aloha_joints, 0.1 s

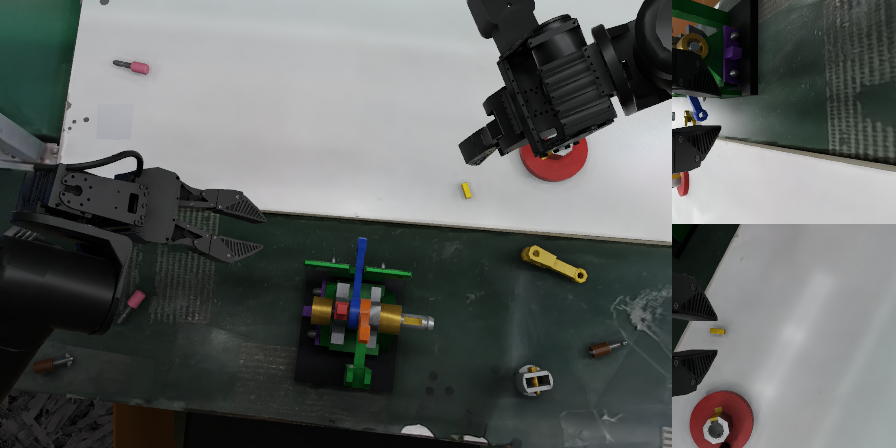R joints -94 -41 95 -84 -153 69 -57, 458 -153 125, 3 8 -100, 45 -89 -5, 28. L joints -1 41 -8 -136 171 -43 85, 336 128 81, -1 -72 -69, 100 -3 1, 28. Camera 203 9 893, 18 2 -98, 9 -100 0
[-0.019, 0.711, -0.132, -2.367, 2.987, -0.758, 1.485, 0.26, -1.649, -0.720, 1.652, -1.463, -2.663, 1.201, -0.991, 0.26]

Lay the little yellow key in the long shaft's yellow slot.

[-0.020, 0.711, -0.132, -2.367, 2.987, -0.758, 1.486, 0.27, -1.643, -0.709, 1.706, -1.493, -2.722, 1.120, -1.056, 0.26]
